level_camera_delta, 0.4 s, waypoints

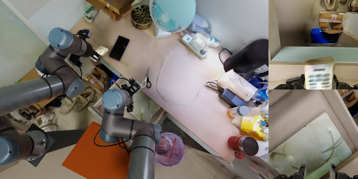R -20 809 144, 18 96 19, -23 -15 96, 46. L -211 784 389, 22 94 26, -76 0 65, 48. Camera 874, 0 97 23, 100 0 0

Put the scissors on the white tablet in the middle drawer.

R544513553478432500499 L500500500500500500460
